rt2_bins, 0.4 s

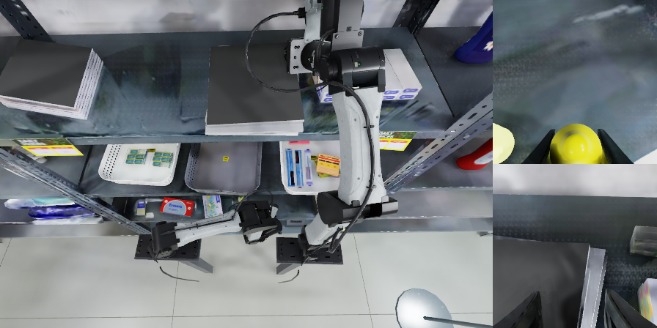R 387 -141 835, 80 28 -52, 26 -96 -12, 43. L 229 -132 40, 74 -30 -60, -38 -93 -1, 27. Camera -125 -44 1241, 46 3 -89, 3 -100 -2

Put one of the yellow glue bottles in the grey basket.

0 135 129 110 126 135 129 140 128 128 128 128 128 128 255
